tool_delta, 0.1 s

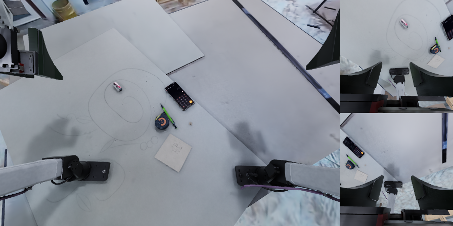R 389 239 225, 1 89 46, 100 1 -2, 87. L -366 268 234, 5 89 45, 99 -1 -10, 87. Camera 566, -2 92 38, 100 2 0

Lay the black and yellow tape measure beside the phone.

L497529504498512501500
